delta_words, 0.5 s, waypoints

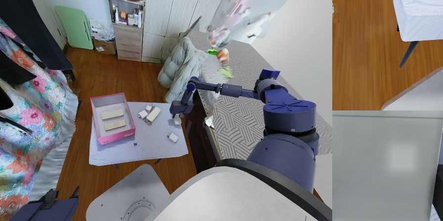R 267 696 445, 3 99 -14, -98 0 -18, 52. L -251 628 -15, -6 77 64, 99 -1 10, 82. Base. Head -40 62. Camera 746, 21 80 56, 97 -25 0

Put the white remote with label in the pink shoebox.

R right 1 up 23 away 1 cw 16 close 10 E500500
